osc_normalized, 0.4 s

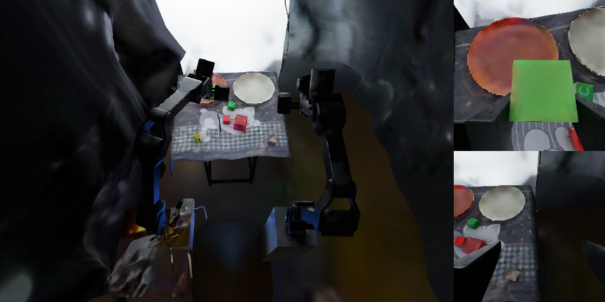R 353 -258 268, 75 -1 -66, -1 -100 0, 86. L 521 71 123, 63 -10 -77, -16 -99 -1, 44. Camera -190 -25 913, 48 2 -88, 0 -100 -2

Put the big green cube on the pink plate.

[0.000, 0.000, 0.000, 0.000, 0.000, 0.000, -1.00, 0.462, 0.082, -0.291, 0.000, 0.000, 0.000, 1.00]
